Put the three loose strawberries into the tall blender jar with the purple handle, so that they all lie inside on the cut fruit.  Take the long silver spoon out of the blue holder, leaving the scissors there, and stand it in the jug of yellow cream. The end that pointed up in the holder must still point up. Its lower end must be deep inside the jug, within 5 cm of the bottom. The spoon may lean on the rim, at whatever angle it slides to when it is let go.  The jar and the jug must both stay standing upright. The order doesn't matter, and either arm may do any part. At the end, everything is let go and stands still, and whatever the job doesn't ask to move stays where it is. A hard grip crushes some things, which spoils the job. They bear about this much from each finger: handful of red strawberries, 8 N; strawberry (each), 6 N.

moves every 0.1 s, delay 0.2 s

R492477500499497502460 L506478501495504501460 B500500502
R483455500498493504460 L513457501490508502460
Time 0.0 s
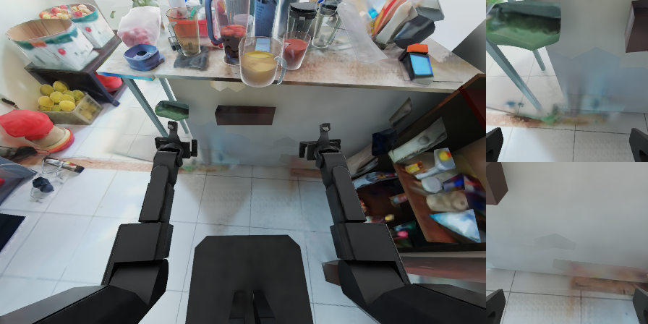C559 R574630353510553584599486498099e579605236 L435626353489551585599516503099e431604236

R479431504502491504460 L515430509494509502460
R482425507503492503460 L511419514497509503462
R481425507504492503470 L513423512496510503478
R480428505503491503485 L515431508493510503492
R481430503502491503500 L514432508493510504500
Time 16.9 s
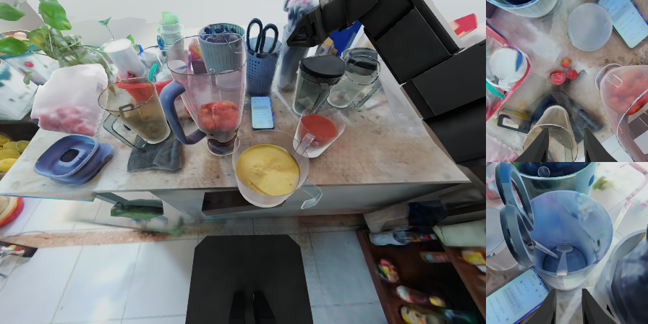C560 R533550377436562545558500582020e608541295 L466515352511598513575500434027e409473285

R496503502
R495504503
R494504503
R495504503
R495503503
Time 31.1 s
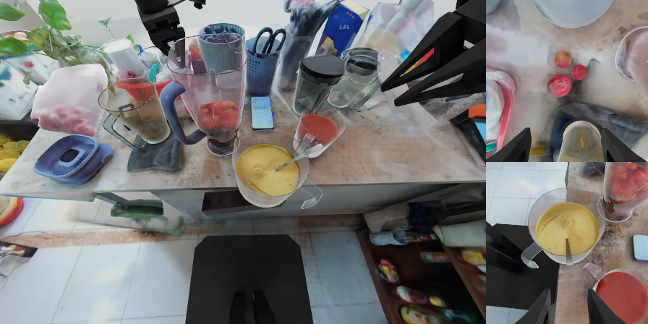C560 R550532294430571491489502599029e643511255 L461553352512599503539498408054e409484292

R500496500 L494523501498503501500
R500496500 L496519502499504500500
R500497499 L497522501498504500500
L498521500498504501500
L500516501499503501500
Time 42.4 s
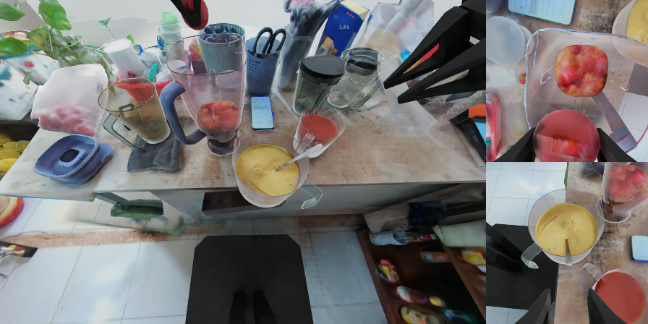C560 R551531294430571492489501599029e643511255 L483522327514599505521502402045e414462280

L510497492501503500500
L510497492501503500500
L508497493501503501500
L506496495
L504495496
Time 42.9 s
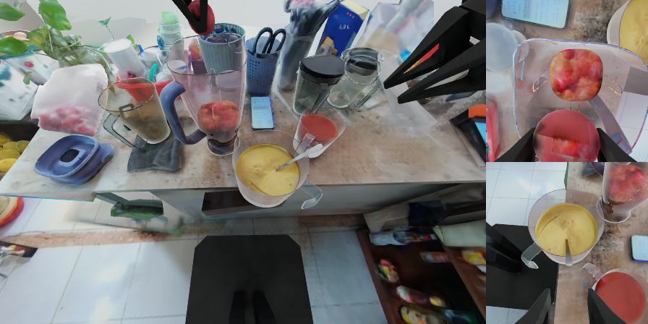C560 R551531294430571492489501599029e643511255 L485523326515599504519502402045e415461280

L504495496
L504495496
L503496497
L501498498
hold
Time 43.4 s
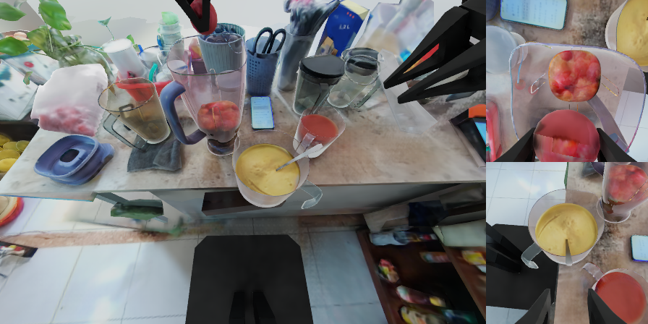C560 R551531294430571492489501599029e643511255 L486522325514599505518503402045e416461280

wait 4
L503514499
L506529497
L504533494
L501541494496502501500
L499545498497501501500
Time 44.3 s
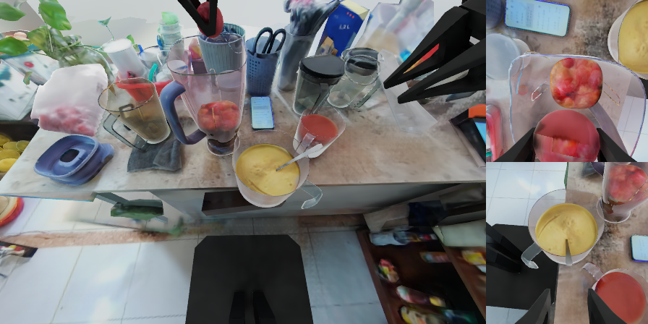C560 R551531294430571492489501599029e643511255 L489526324516598508517505402045e416462281

L497541498496500501500e495527519
L497536496496500501500e494527517
L499530497
L498525498
L497522499
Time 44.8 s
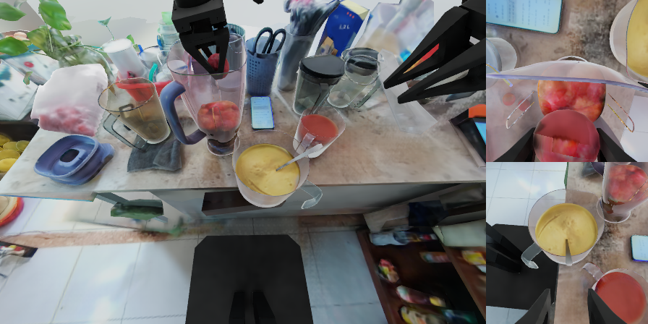C560 R551531294430571492489501599029e643511255 L489542323515599506516503401045e416469287

L496519499
L496517499e494518508
L496517500e493518508
L498517498
L495514500
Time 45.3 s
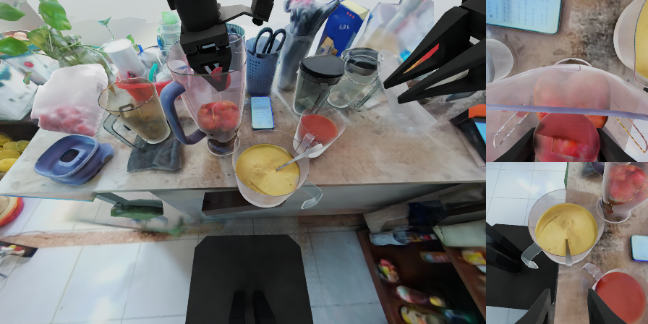C560 R551531294430571492489501599029e643511255 L490548323515599505515503401045e416472290

L495513500
L494515500
L494513499
L494510500
L494508500499499500506
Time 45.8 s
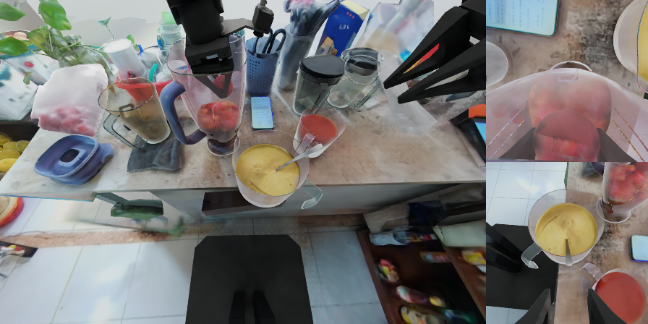C560 R551531294430571492489501599029e643511255 L490550323515599506515503401045e416475291

L494508500499499500506
L495508500
L495508500
L496506500
L497503501
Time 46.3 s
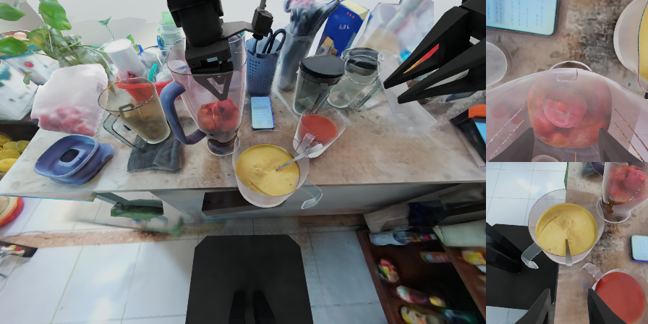C560 R551531294430571492489501599029e643511255 L490551323515599505515503401050e415476291

L499501500
L499501500
Le498505501
hold
hold
L501498500
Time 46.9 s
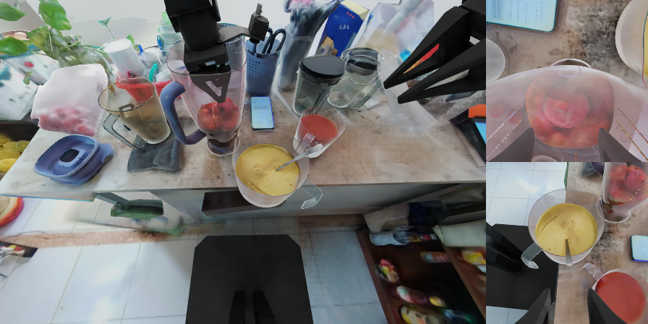C560 R551531294430571492489501599029e643511255 L489553323515599504516502401050e415477292

L501497501
L501498500
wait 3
L500475500
L500452500
L502433506503499499500
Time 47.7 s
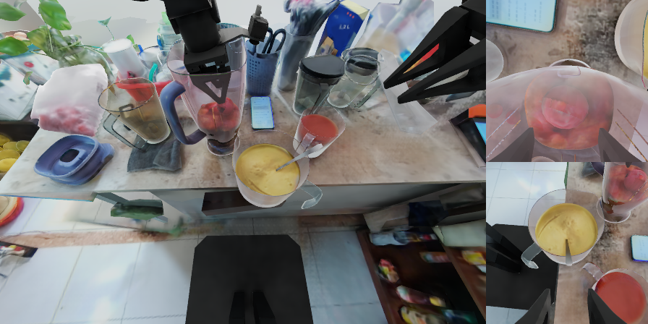C560 R551531294430571492489501599029e643511255 L488552322514599502516500401050e414476290

L500430511504498498500
L490447520502493499491
L481460528500488500491
L475478534498485500494e502486491
L472488535498484500500e503489493
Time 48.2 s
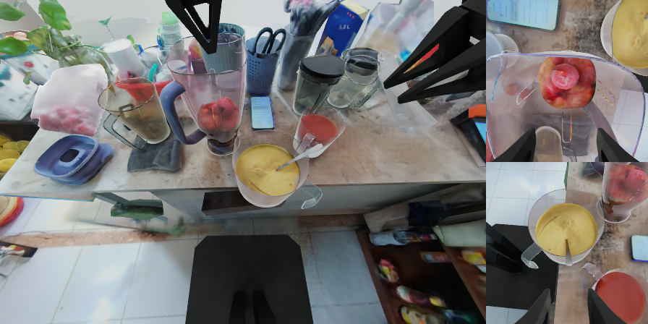C560 R551531294430571492489501599029e643511255 L486526325513599502520500402041e414467284

L470495534498484502500
L474500531497484501500
L473505531496482501500
L477507525496485501500
L480520521496485501500
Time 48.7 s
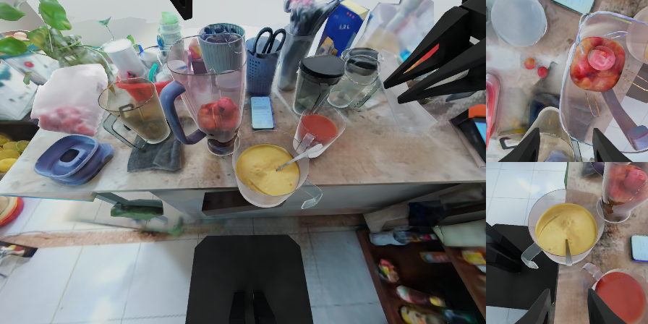C560 R551531294430571492489501599029e643511255 L474523338510599501543497410041e414465283

L482528519495482501500
L486524513495487501500
L491528509495489501500e497518511
L495532507496487501500e497521512
L496536505495488500500
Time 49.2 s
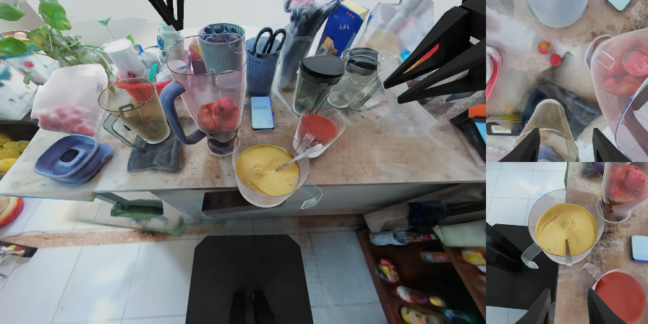C560 R551531294430571492489501599029e643511255 L467532345508600497564493423041e415469287

L496537501495489500500
L497538500496488501500
L498545497495488502500
L499532495495494502500e497522510
L501530495495494501500e497524510
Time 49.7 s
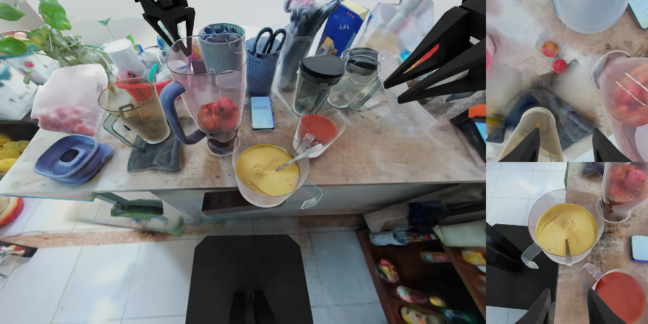C560 R551531294430571492489501599029e643511255 L466548348508600495580490440041e414477291

L505533498496490499500
L500538497495489501500
L501529496496494501500
L501525496496495501500e500519507
L502522498497494501500e499520507
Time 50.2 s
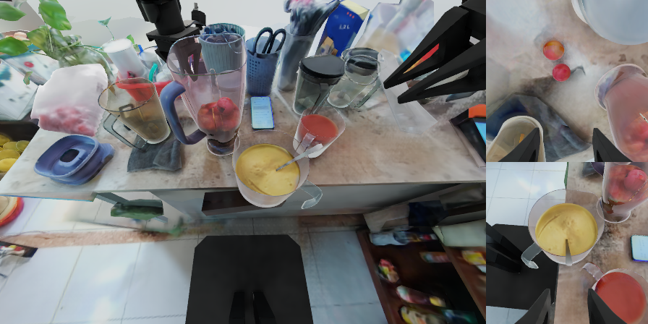C560 R551531294430571492489501599029e643511255 L465561347508599490588489453041e414485295

L504524497497495500500
L503519498498496500500
L502513500498497500500
L502512499498498500500
L502513499498497500500
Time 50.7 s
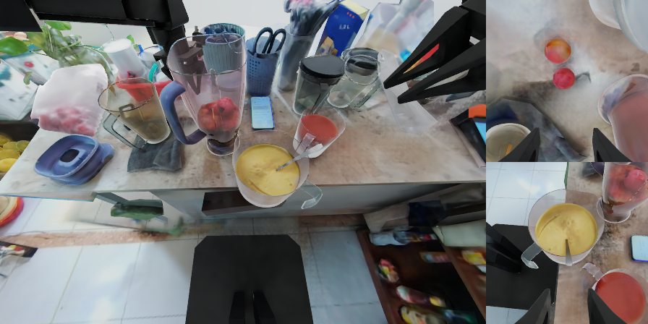C560 R551531294430571492489501599029e643511255 L465569347507599488591488461041e414491297

L502513500498497500500
L502513500498497500500
L503512501499497500500
L503509501
L504506500
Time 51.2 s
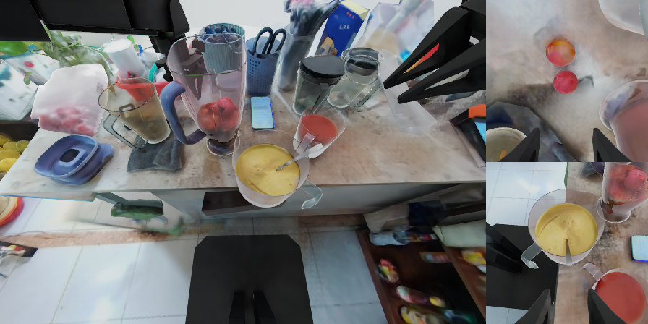C560 R551531294430571492489501599029e643511255 L464573346508599487593488466041e414493298

L504505500
L504505500
L504505500
L504505500
L503504500
hold
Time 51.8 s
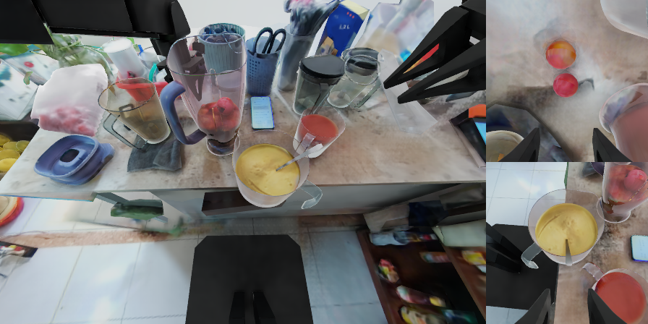C560 R551531294430571492489501599029e643511255 L465574346508599486593488466041e414494298

hold
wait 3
L501514500499502500500
L502525500498504500500
L503529499497504501500
L501524500498503501500
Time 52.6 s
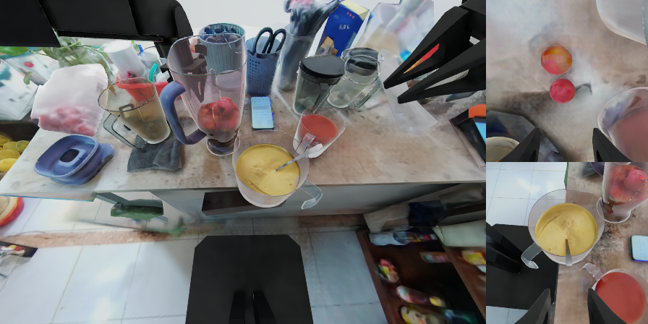C560 R551531294430571492489501599029e643511255 L467578347509598485592486464041e415496300

L499512503e500512503
L497510503e498511501
L499510501
L498509501
L498507501
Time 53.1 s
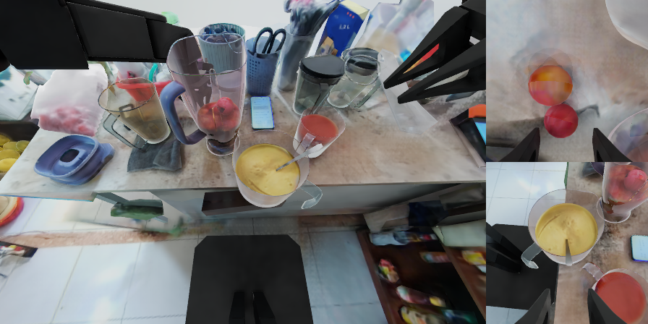C560 R551531294430571492489501599029e643511255 L467587346508598482591486462041e417503302

L499507501
L499507501
L499508501
L499507501
L500504500
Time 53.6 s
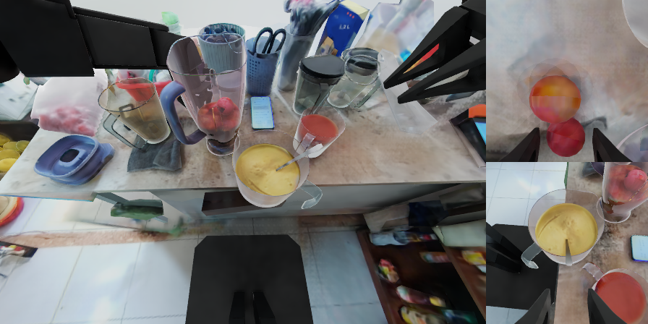C560 R551531294430571492489501599029e643511255 L467591346508598483592486463041e418505303

hold
hold
hold
L500499501501500501486
L500499501501500501486
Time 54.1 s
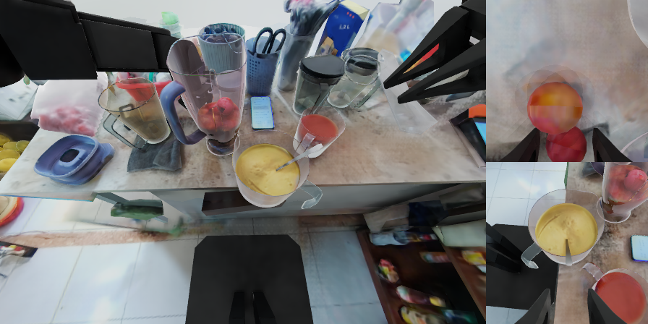C560 R551531294430571492489501599029e643511255 L467592347508598483592486463038e418506303

L500499500500501500491
hold
hold
hold
hold
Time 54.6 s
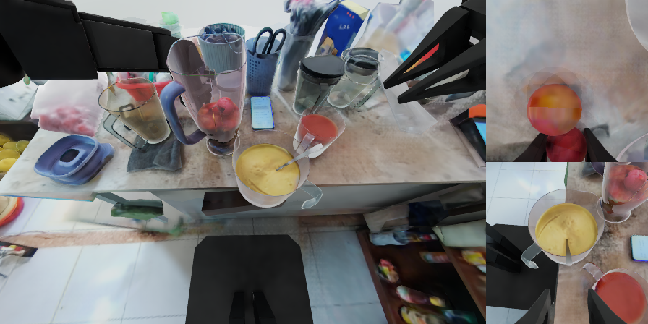C560 R551531294430571492489501599029e643511255 L467592347508598483591486462027e418504302

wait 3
L499476500
L500453500
L501438504505506497500
L502438505508513494500
L496447500506515493500
L494450499506515493500
L496447502507515493500
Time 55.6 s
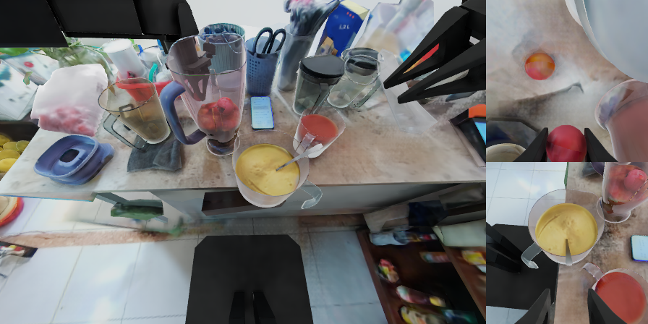C560 R551531294430571492489501599029e643511255 L468570346510598485583484447027e415494299

L497444503507515493500
L497445503507515493500
L496445504508515492500e492475484
L495446505508513492500e494475484
L493446505508513494500
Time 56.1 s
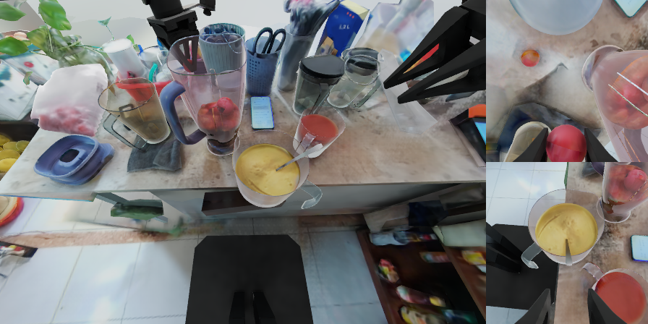C560 R551531294430571492489501599029e643511255 L470546345518598490559481421027e409486293

L499457498506514493500
L504462495507513491500
L511467488507514492500e498482488
L516472483507515492500e500480488
L519482478507515495500
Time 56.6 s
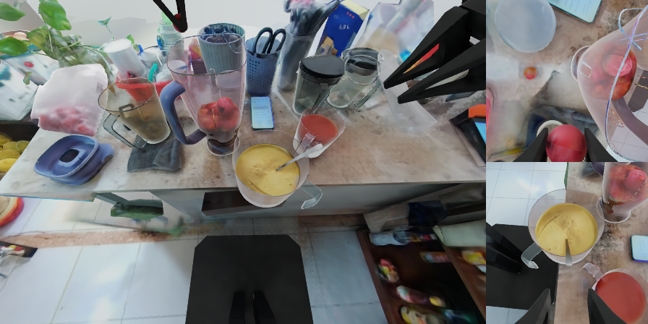C560 R551531294430571492489501599029e643511255 L473527343529596494533485407027e408479288

L526494473505515495500
L522498476503512496500
L522498475503512496500
L523499476504512496500e504491497
L523500474503512496500e505490498
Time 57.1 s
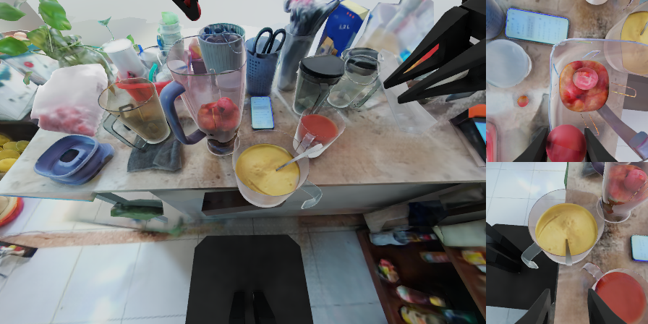C560 R551531294430571492489501599029e643511255 L483523334535594496512492401027e408475286

L512498484503507500500
L513499486502507499500
L514499486502507499500
L514499485502507499500
L513499487502506499500
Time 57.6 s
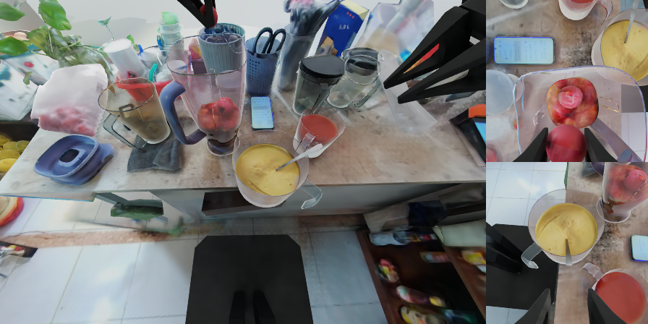C560 R551531294430571492489501599029e643511255 L490524327539592495499495400027e409473285

L510498489501505498500
L509499490501505499500
L509500491501505499500
L509500491501505499500
L509500491501504499500
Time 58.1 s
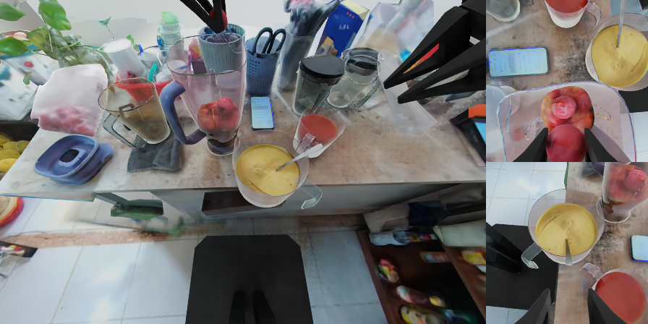C560 R551531294430571492489501599029e643511255 L494523323541591495492498400027e410473286

L507501492501503499500
L505501494
L503501496
L503500497
L503501497
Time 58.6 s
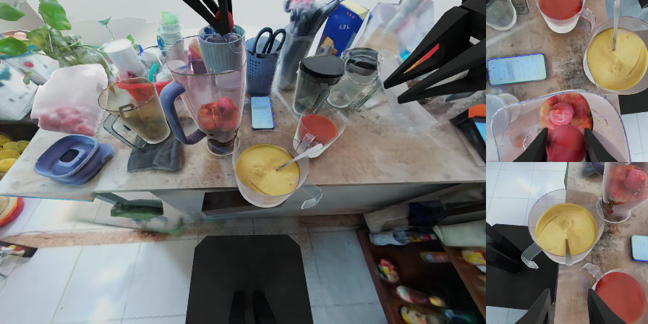C560 R551531294430571492489501599029e643511255 L495523321542591495489499401027e410473286

L503501497
L502501497
L501501498
hold
hold
hold
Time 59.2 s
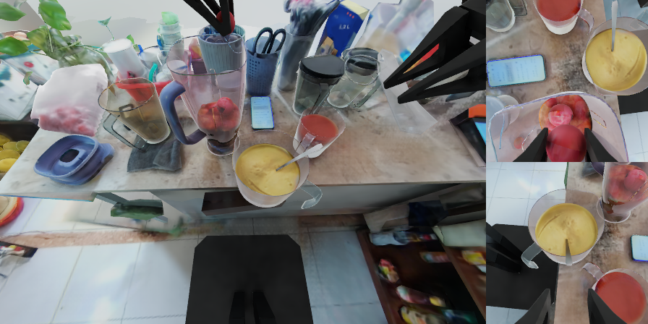C560 R551531294430571492489501599029e643511255 L496523321542591495488499401027e411474287

L500516498499506503500
L499531496499511505500
L500526498498507503500
L499524501
L497528503
L497533501
L497531498
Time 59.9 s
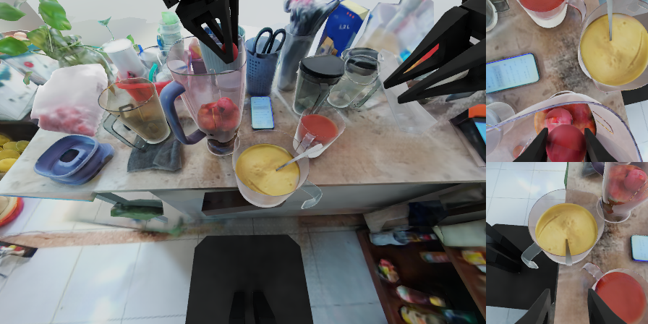C560 R551531294430571492489501599029e643511255 L497535320538592491478500402027e412479291

L496524500
L496521500e494519504
L496519499e495517504
L496513500
L495508502
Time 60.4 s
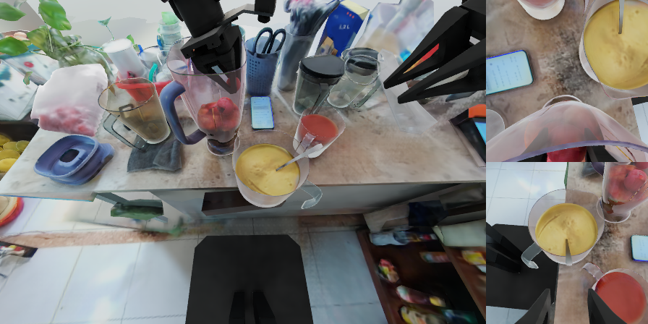C560 R551531294430571492489501599029e643511255 L498548319537592489477498403027e412487295

L494507503
L494509502
L494509502
L494509502
L494510502
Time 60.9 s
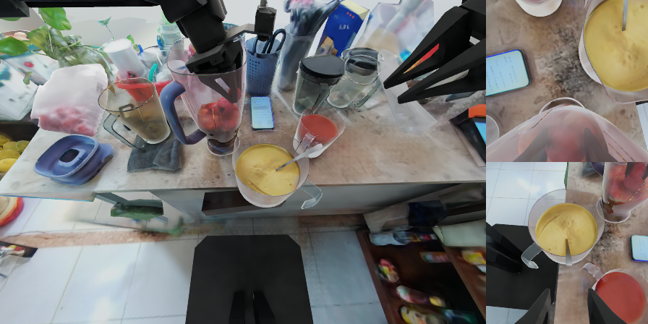C560 R551531294430571492489501599029e643511255 L498552319537592489476498403027e412490296

L494507501
L494504501
L494502502
L494502502500498501506
L494502502500498501506
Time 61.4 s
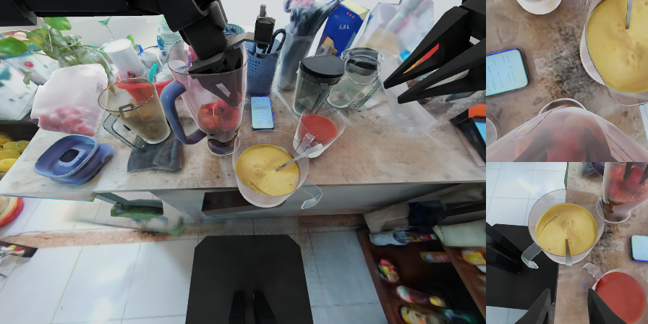C560 R551531294430571492489501599029e643511255 L498554319537592489477498403027e412491296

L495501502
L497500501
L498500501
hold
hold
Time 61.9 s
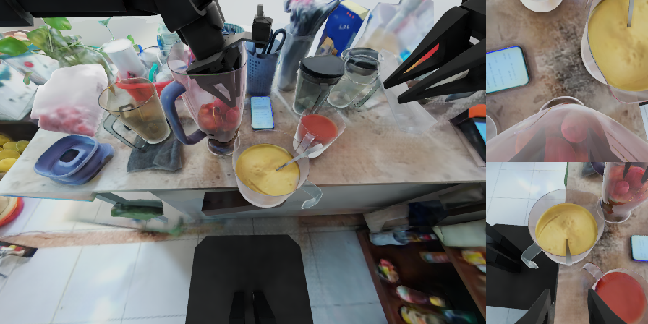C560 R551531294430571492489501599029e643511255 L497554319538592490478498402032e411491296

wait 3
L499476500
L500452500
L500433506503500499500
L502428508504500499500
L493441522504497499507
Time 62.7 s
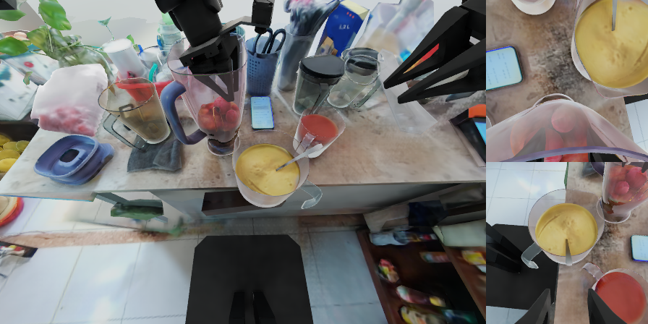C560 R551531294430571492489501599029e643511255 L496542317536592486477494403032e411486294

L486450532505495500507e503478489
L481470539503492499500
L482483539503493499500
L481492537502493499500
L487495527501494499500e507491499
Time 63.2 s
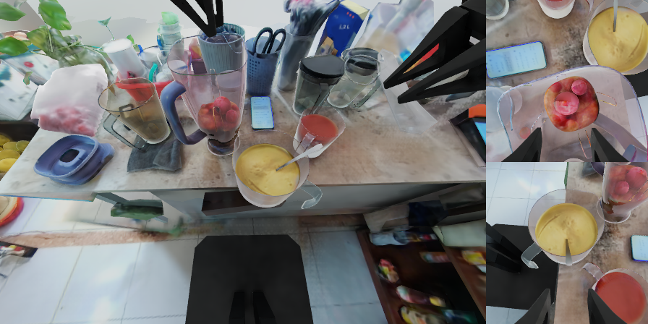C560 R551531294430571492489501599029e643511255 L489524328536593492482498402038e412476289

L485499527500494500500e509491500
L480498530501494502500
L480489537503493500500
L488491527502495499500
L490500526502494500500e512495504
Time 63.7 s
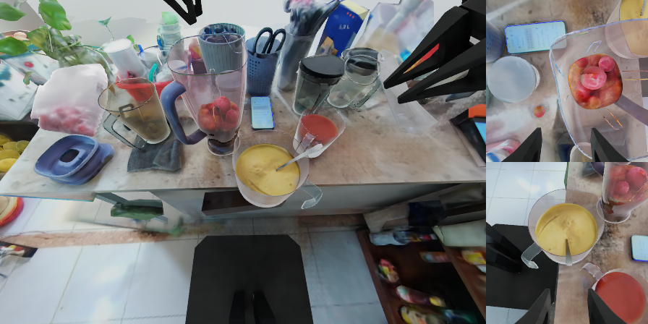C560 R551531294430571492489501599029e643511255 L478524341537593496492499400038e413476289

L489510527501494501500e514498507
L483512533502492503500
L491503524502495500500
L498517514500496500500
L503530509500496500500
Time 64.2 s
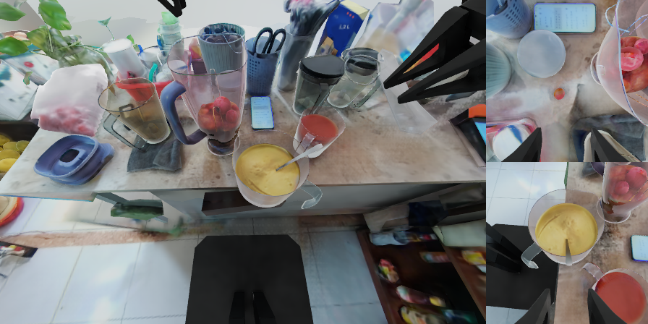C560 R551531294430571492489501599029e643511255 L469527353536593502503500400038e415477291

L503538506500496500500
L504526501
L504523497499500499500
L502526500500498498500
L501537498499498499500
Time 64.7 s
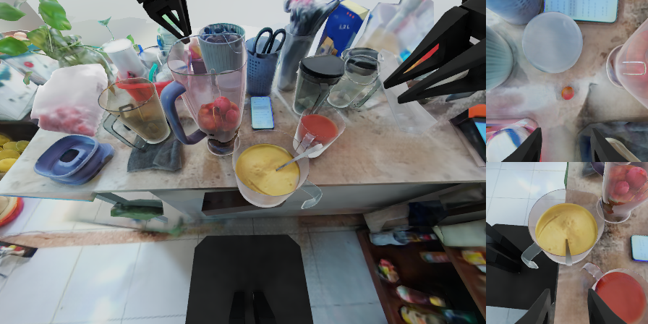C560 R551531294430571492489501599029e643511255 L470540356534594505508502400038e414484294

L502530497
L504526496
L504527500
L503535498
L502530497e495524504
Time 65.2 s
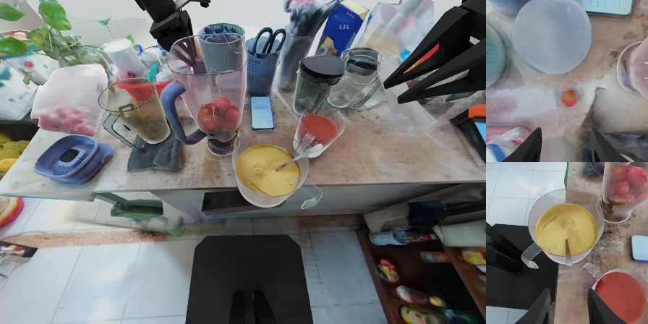C560 R551531294430571492489501599029e643511255 L470555357534594506510503401038e412491296

L503521498e496520503
L503516500
L502517500
L502515500
L502512500
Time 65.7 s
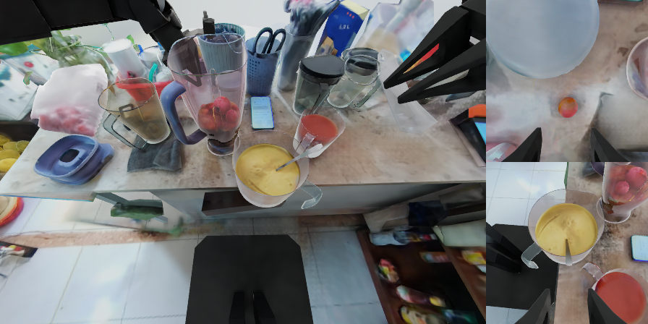C560 R551531294430571492489501599029e643511255 L470567356534594505510502401038e411499298

L502508501
L502507501
L502507501
L502508501
L502508501
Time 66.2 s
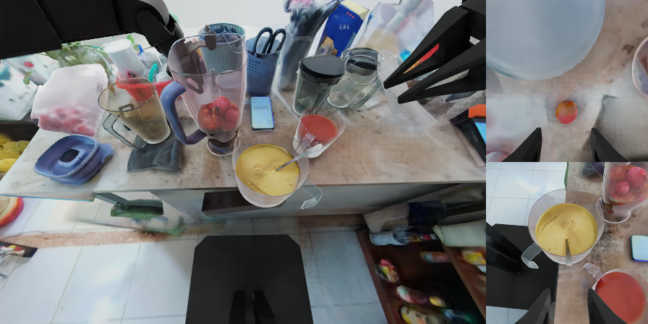C560 R551531294430571492489501599029e643511255 L470572356534594505510502401038e411502298

L502505501
L502502501
L502500502
L502500502
L502500501
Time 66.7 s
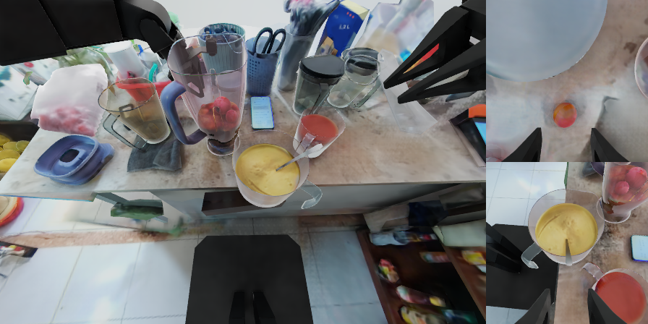C560 R551531294430571492489501599029e643511255 L470574355535594505510501400038e411503298

hold
hold
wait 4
L499514500
L499525501
L498531499
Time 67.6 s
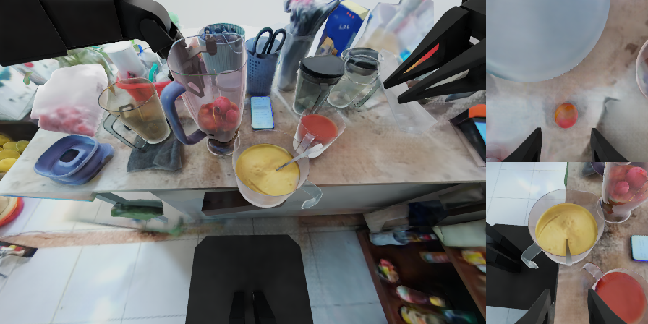C560 R551531294430571492489501599029e643511255 L470575356535593506510503401038e410504299

L498524499
L501511501
L503508501
L504509501
L505511499
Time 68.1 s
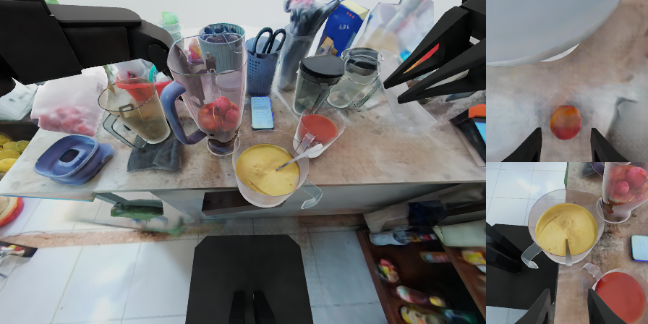C560 R551531294430571492489501599029e643511255 L467585356535594505511501401038e411510299

L505510499
L505508500
L505507501
L505507500
L505506500
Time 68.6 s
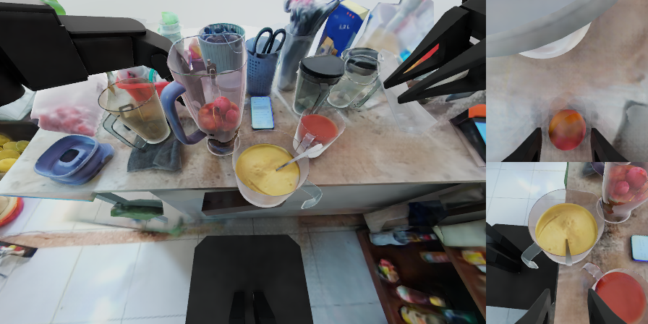C560 R551531294430571492489501599029e643511255 L467590356535594505511501401038e411512300

L505503500
L505501500
L505500500
L505500500
L505500500
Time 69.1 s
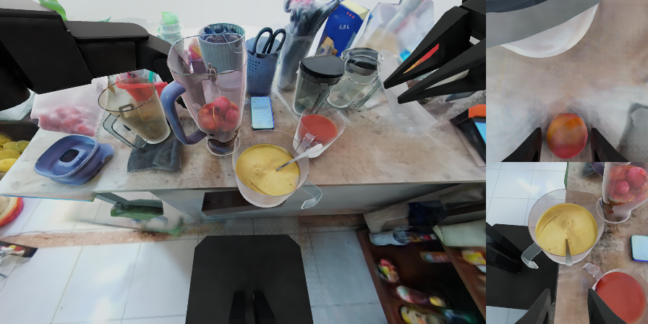C560 R551531294430571492489501599029e643511255 L467592356535594505512501401038e411513300

L505500500
L504500500
hold
hold
hold
L500500500500500500488
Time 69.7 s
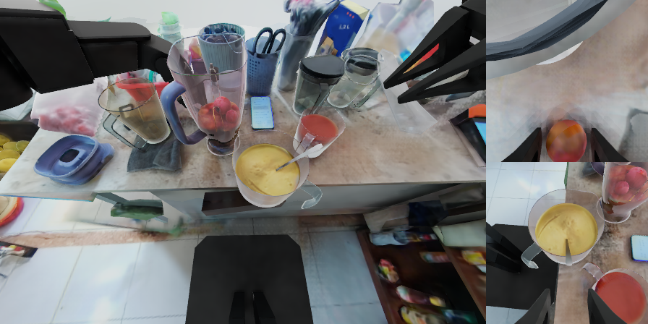C560 R551531294430571492489501599029e643511255 L469592356535594505511501401038e412513300

L500500500500500500488
L500500500500500500492
hold
hold
hold
